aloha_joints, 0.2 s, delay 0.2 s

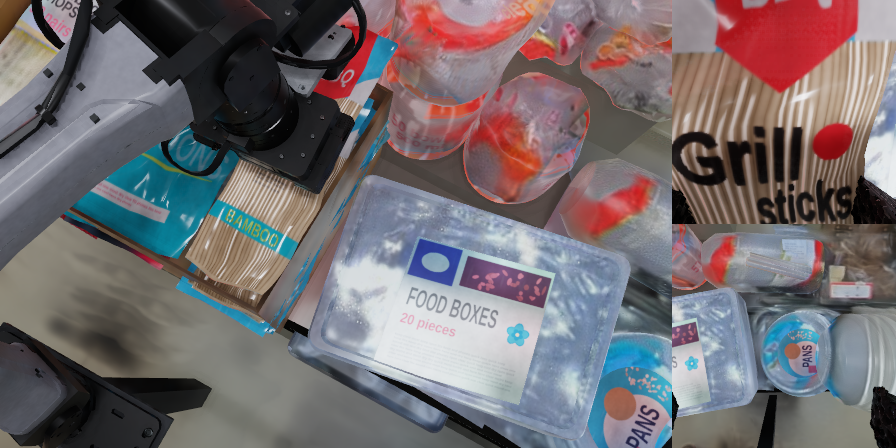R joints -14 77 99 -84 -7 -11, 273 -278 423, 47 0 -88, -3 -100 -2, 94. L joints -15 96 90 -78 8 -18, 306 123 291, 7 -16 -98, 3 -99 17, 71. Camera 153 -3 899, 19 10 -98, 47 -88 0
[-0.266, 1.677, 1.577, -1.358, 0.141, -0.320, 0.75, -0.246, 1.340, 1.726, -1.473, -0.114, -0.197, 1.00]

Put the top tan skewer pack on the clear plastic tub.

[-0.259, 1.670, 1.570, -1.442, 0.119, -0.304, 0.68, -0.246, 1.340, 1.726, -1.473, -0.114, -0.197, 1.00]
